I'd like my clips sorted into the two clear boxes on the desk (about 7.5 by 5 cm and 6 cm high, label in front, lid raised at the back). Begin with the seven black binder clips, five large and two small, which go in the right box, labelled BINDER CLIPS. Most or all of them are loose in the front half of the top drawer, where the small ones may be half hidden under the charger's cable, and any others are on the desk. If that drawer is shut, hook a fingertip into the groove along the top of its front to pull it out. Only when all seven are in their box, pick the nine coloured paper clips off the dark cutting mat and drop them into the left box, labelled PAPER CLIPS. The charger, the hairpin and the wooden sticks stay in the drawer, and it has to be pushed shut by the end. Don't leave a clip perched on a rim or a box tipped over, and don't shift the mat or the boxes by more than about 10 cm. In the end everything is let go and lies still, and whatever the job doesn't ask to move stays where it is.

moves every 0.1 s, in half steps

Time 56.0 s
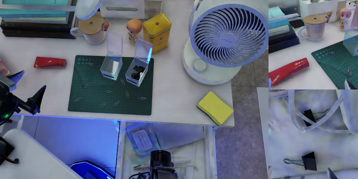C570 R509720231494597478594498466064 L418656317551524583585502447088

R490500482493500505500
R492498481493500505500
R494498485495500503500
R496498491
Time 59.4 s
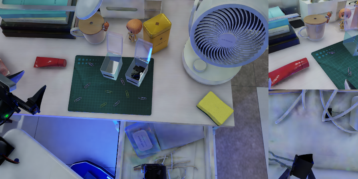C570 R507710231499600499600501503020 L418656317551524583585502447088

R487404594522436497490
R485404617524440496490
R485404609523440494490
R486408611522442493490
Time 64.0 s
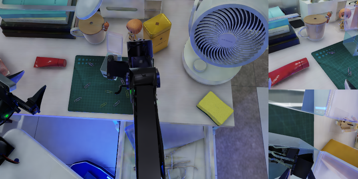C570 R499670332495583556512445583019 L418656317551524583585502447088

R515500490
R509486499
R503488501
R500492500
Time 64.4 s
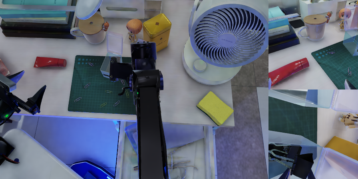C570 R501670332495583556513445583019 L418656317551524583585502447088

R500492500
R500492500
R500492500
R500494500
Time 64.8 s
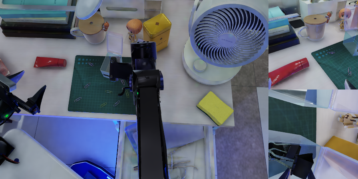C570 R501669332495583556512445582019 L418656317551524583585502447088

hold
hold
hold
R501496502500500500514
R503496501500500500508
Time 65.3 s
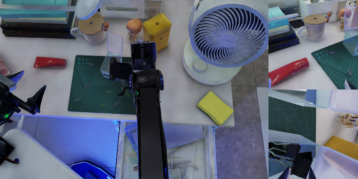C570 R501669332495582556512444582025 L418656317551524583585502447088

R500496500500500500505
R499496498
R501482494496514508500
R500470490493526515500
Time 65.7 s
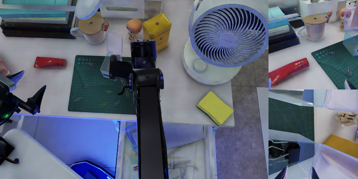C570 R501668332496583556514445582027 L418656317551524583585502447088

R502470482488550525500
R503480476482566534500
R505494451483576536505
R507514425483578536505
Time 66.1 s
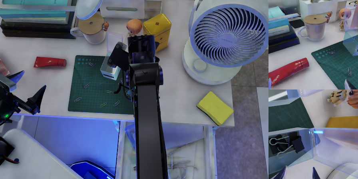C570 R502662325502587550557458571030 L418656317551524583585502447088

R512522404485580532500
R515510405491582530500
R514510408493584529500
R515516405492584527500
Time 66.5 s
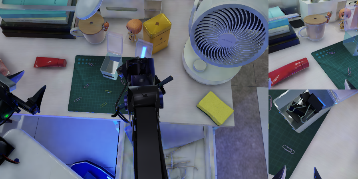C570 R505665306509591540591476535031 L418656317551524583585502447088

R514526401494584526500
R516530399494584523500
R516540399496584522505
R516548399497586521505
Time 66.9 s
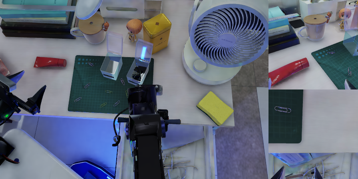C570 R508671285514595529598490485035 L418656317551524583585502447088

R518564398500586517500
R518572398502586513500
R518582398502586511500
R518586398502588511500
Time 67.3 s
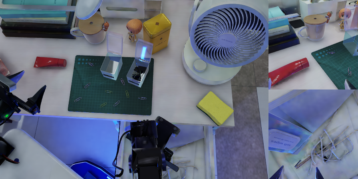C570 R511685264519596519577497437036 L418656317551524583585502447088

R519590397503588508500
R519592397503588508500
R516586421503588505500
R514584442504588502500
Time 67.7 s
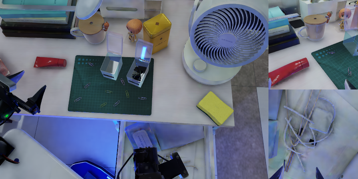C570 R513701246522597509534501406036 L418656317551524583585502447088

R516586470503568498500
R515588487502548496500
R516574499502524496500
R516560499501510497500
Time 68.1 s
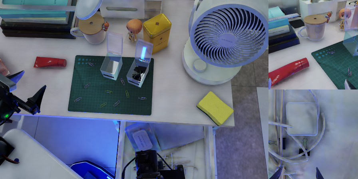C570 R514716244524597505508503400036 L418656317551524583585502447088

R512534497
R507516493
R506506491
R505506487495502496500
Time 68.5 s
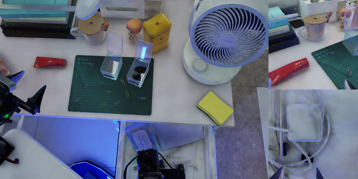C570 R515719245523597506507504400036 L418656317551524583585502447088

R507506485495502496500
R507506485494500495500
R505506489495500496500
R504504492
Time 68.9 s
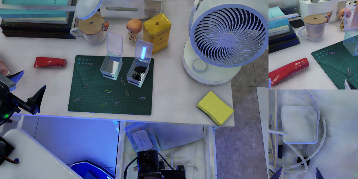C570 R516719244525597504507502400036 L418656317551524583585502447088

R501500494
hold
hold
hold
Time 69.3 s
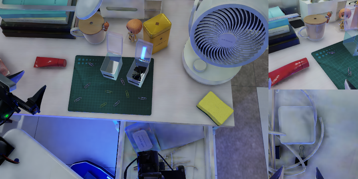C570 R516719244525597503507502400036 L418656317551524583585502447088

hold
R494504499
R487508499
R493522500
R501532504
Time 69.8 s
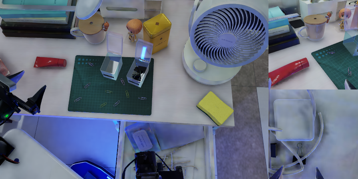C570 R515722243526597503507501400036 L418656317551524583585502447088

R503528505
R505520507
R502512506503500501464
R501506504501500502464
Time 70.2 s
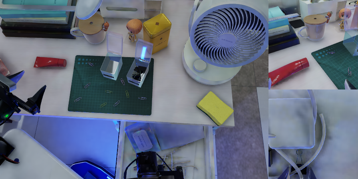C570 R515725243526597503506501400021 L418656317551524583585502447088

R499502503500500500479
R498502501500500500484
R499502498500498500484
R501502497500498500484
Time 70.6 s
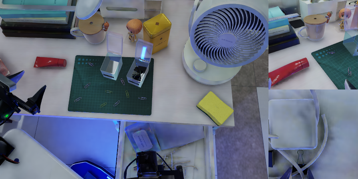C570 R515725244526597504506502400017 L418656317551524583585502447088

R499502498
hold
hold
R494478499
R491454497500496500490
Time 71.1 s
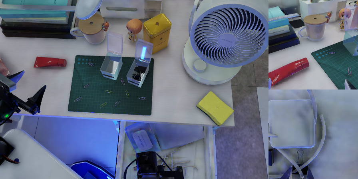C570 R515723243526597503507502400017 L418656317551524583585502447088

R485418510506478498490
R480396521509460496490
R478390554508458494490
R479394580506464491490
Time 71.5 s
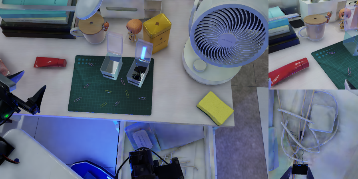C570 R511705251525596515528507404017 L418656317551524583585502447088

R481396593505466489490
R482394590505468489490
R483394592505468489490
R481394593505468489490
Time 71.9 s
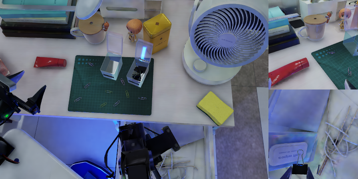C570 R507685270526593524547509412017 L418656317551524583585502447088

R480402601504468488490
R477412605505466487490
R475426612506464484490
R473432620506464484490
